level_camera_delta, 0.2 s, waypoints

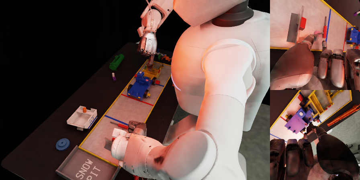R 76 573 849, -10 98 18, 36 -14 92, 26, tips -52 -75 197, -50 -111 197, -28 -77 96, -8 -81 90, 9 -89 81. L -40 714 479, -57 50 65, 75 0 66, 20, tips -51 79 193, -50 108 194, -29 79 95, -10 81 92, 9 87 82. Camera 765, 0 68 73, 100 0 0

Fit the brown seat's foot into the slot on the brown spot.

R502528501491505494474i500500500 L500500500500500500499r500500500l500500500
